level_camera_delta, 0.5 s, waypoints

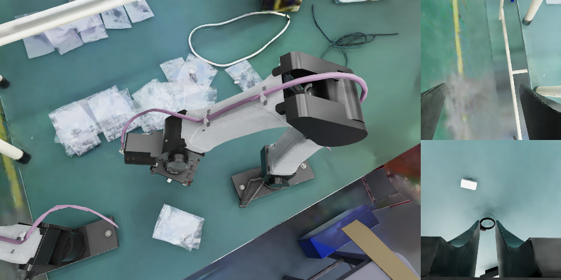R -52 686 179, -15 99 5, 35 0 94, 18. L -667 389 180, -29 55 79, 94 2 34, 87. Camera 709, 1 92 38, 100 -1 0

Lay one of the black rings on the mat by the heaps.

R430473522501500501494 L500500500500500500500
